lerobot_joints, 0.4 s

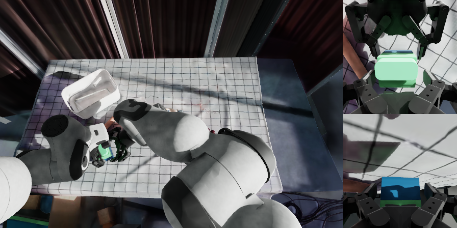R joints 29 47 10 -104 76 129 -8, 404 272 24, -37 76 -53, -90 -44 0, 82. L joints 7 2 0 -158 0 161 26, 388 295 75, 1 0 -100, -90 -44 -1, 82. Camera 212 -17 869, 40 1 -91, 1 -100 -1
{"right_j1.pos": 29.0, "right_j2.pos": 47.0, "right_j3.pos": 10.0, "right_j4.pos": -103.5, "right_j5.pos": 76.2, "right_j6.pos": 128.6, "right_j7.pos": -7.7, "right_grip.pos": 97, "left_j1.pos": 6.5, "left_j2.pos": 2.4, "left_j3.pos": 0.2, "left_j4.pos": -158.2, "left_j5.pos": 0.0, "left_j6.pos": 161.1, "left_j7.pos": 25.7, "left_grip.pos": 97}

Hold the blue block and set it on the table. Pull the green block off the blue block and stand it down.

{"right_j1.pos": 29.6, "right_j2.pos": 47.1, "right_j3.pos": 9.9, "right_j4.pos": -103.4, "right_j5.pos": 76.1, "right_j6.pos": 129.5, "right_j7.pos": -7.3, "right_grip.pos": 28, "left_j1.pos": 6.4, "left_j2.pos": 4.2, "left_j3.pos": 0.0, "left_j4.pos": -157.0, "left_j5.pos": 0.1, "left_j6.pos": 161.4, "left_j7.pos": 25.9, "left_grip.pos": 27}
